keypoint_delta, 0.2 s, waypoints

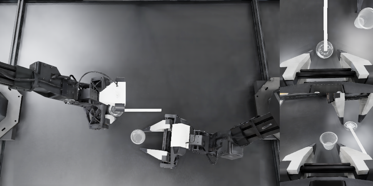R 13 765 80, -93 35 12, 13 1 99, 49. L -96 768 179, 41 91 0, 1 0 -100, 59. Camera 789, -1 96 29, 100 1 0

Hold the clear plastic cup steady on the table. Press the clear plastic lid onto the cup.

R484512504499502501503501510 L507506501504498495504498504
